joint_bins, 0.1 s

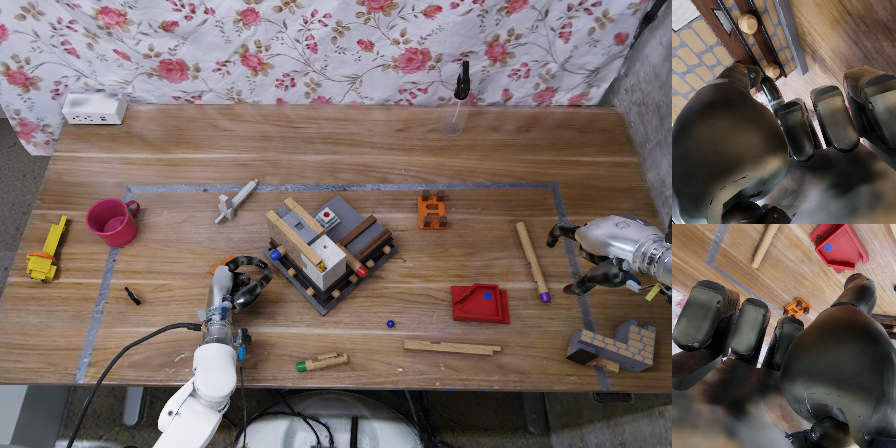R joints -88 -72 43 -109 -5 17 49, 468 -382 271, -3 26 -97, -99 -11 0, 70, tips -6 -132 242, -7 -217 242, 9 -150 145, 31 -152 139, 49 -153 126. L joints 70 24 19 -113 -7 25 27, 548 139 76, 60 -75 -28, 62 66 -42, 3, tips -27 164 220, -28 177 218, -17 159 128, 3 163 122, 21 171 111. Camera 109 -12 1041, 49 1 -87, 2 -100 0

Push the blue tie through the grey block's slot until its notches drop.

128 128 128 128 128 128 128 191 128 128 128 128 128 128 128 128 128 128 128 128 128 128 128 126 127 129 129 128 128 128 8 128 128 128 128 128 128 128 128 128 128 128 128 128 128 128
